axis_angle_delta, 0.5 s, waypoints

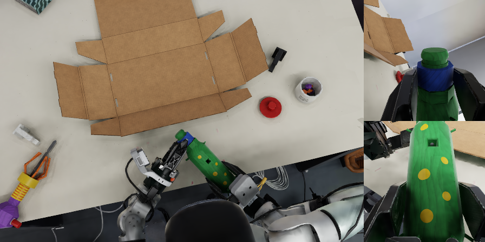R 171 -71 78, 82 50 -28, 52 -85 0, 50. L 254 -9 107, 65 -73 21, -36 -6 93, 33. Camera 76 37 933, 27 -6 -96, -23 -97 0

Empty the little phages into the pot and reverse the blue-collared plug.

right position: 0.3 0.0 0.2; rotation: 0.55 -0.74 -0.40 0.9; gripper: 0.8
left position: 0.3 0.1 0.3; rotation: -0.19 0.68 -0.71 0.5; gripper: 5.2
